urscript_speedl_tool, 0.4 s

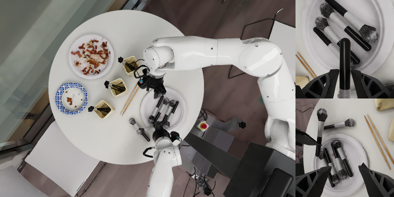R 15 899 76, -9 88 -47, -59 33 74, 41. L 49 1013 -81, -12 89 45, 19 46 -87, 17. Camera 1112, 0 100 6, 100 0 0

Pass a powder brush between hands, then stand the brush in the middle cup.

speedl(in_tool([0.015, -0.011, -0.018, 0.13, 0.06, 0.01]), a=5) # right
rq_move(107) # right
speedl(in_tool([0.020, -0.113, 0.014, 0.47, -0.19, 0.47]), a=5) # left
rq_move(255) # left
